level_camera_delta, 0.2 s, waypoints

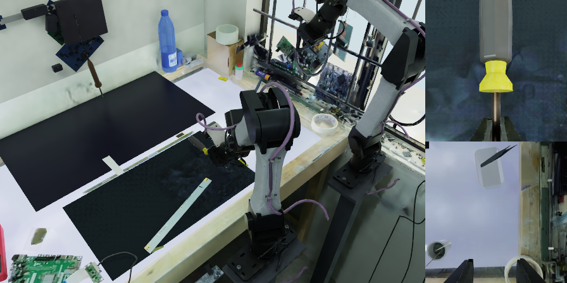R 282 569 1073, -31 89 35, 75 0 66, 27. L 1 846 860, -44 74 50, 75 0 66, 5. Camera 870, 0 67 74, 100 0 0

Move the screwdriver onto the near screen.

R500500500500500500501 L499518499498499500495
